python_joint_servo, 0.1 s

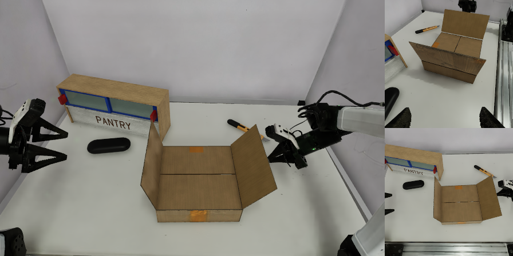R joints 2 96 63 -51 -48 -78, 299 -260 122, 4 74 -67, -99 10 5, 0. L joints 12 57 59 -75 64 70, 189 284 276, 32 -85 -42, -94 -35 1, 74. Camera -183 -18 678, 74 0 -67, 2 -100 2
right.servo_j([0.039, 1.671, 1.096, -0.887, -0.833, -1.356])
right.gripper.move(0.000)
left.servo_j([0.211, 0.995, 1.026, -1.306, 1.120, 1.229])
left.gripper.move(0.074)

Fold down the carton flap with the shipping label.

right.servo_j([0.029, 1.662, 1.106, -0.879, -0.869, -1.378])
left.gripper.move(0.075)
